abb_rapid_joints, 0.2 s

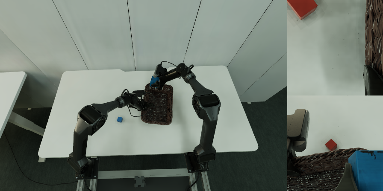R joints 6 119 -95 46 57 -84, 463 -105 195, 21 66 -72, 94 -33 -4, 50. L joints -40 122 -80 -19 32 -18, 330 -35 83, 14 -36 -92, -19 -92 34, 10. Camera -104 -20 998, 51 -1 -86, -6 -100 -2
T_ROB_R: MoveAbsJ [6.3,119.2,-95.1,46.0,56.8,-83.9], vmax, fine, tool0;
T_ROB_R: g_MoveTo 50.2;
T_ROB_L: MoveAbsJ [-40.5,121.7,-79.6,-18.6,32.2,-17.5], vmax, fine, tool0;
T_ROB_L: g_MoveTo 10.5;

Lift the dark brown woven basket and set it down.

T_ROB_R: MoveAbsJ [5.1,110.0,-80.4,43.4,57.7,-91.9], vmax, fine, tool0;
T_ROB_R: g_MoveTo 10.0;
T_ROB_L: MoveAbsJ [-40.5,120.4,-79.9,-17.9,32.5,-18.6], vmax, fine, tool0;
T_ROB_L: g_MoveTo 0.0;
